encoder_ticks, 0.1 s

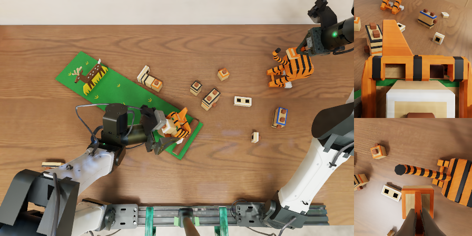R joints -16 133 146 -92 -21 -28, 462 -338 236, 29 28 -91, 24 -95 -22, 5. L joints -15 86 22 29 56 18, 258 45 121, 25 -91 -33, -92 -32 21, 78. Camera 65 33 784, 33 -1 -95, -1 -100 0
1864,3559,3708,1000,1805,1728,5,1879,3026,2301,2374,2683,2250,78

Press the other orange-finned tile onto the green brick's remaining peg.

1935,3459,3611,986,1705,1810,0,1870,3014,2302,2372,2686,2248,37
